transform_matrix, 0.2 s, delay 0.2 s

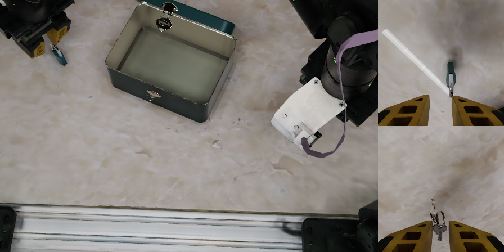R 184 -240 103, 14 -15 -98, 71 70 -1, 12. L 277 183 68, -5 2 -100, 74 -67 -5, 18. Camera -104 -49 709, 37 1 -93, 4 -100 0
right matrix: -0.687 0.712 0.143 0.184 0.695 0.702 -0.154 -0.240 -0.209 -0.006 -0.978 0.103; gripper: 0.012
left matrix: 0.668 0.742 -0.051 0.277 0.744 -0.668 0.024 0.183 -0.016 -0.054 -0.998 0.068; gripper: 0.018

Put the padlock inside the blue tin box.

right matrix: -0.689 0.711 0.143 0.184 0.694 0.704 -0.153 -0.240 -0.209 -0.006 -0.978 0.103; gripper: 0.000
left matrix: 0.673 0.739 -0.013 0.284 0.739 -0.673 0.009 0.177 -0.002 -0.015 -1.000 0.053; gripper: 0.011
